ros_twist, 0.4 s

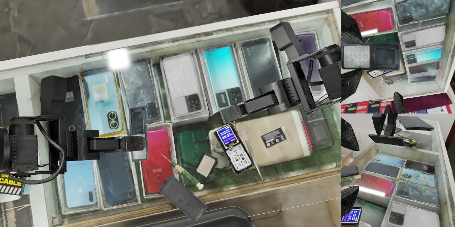R 336 -137 141, -2 79 -61, 22 -59 -77, 64. L 318 41 129, -1 -73 -68, -20 -66 72, 49. Camera 156 3 1054, 22 -5 -97, -20 -98 0

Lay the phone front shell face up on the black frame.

right_twist: {linear: {x: 0.057, y: 0.034, z: 0.050}, angular: {x: 0.70, y: 0.04, z: -0.04}}
right_gripper: {position: 0.065}
left_twist: {linear: {x: 0.037, y: -0.028, z: 0.045}, angular: {x: -0.66, y: 0.01, z: 0.02}}
left_gripper: {position: 0.037}
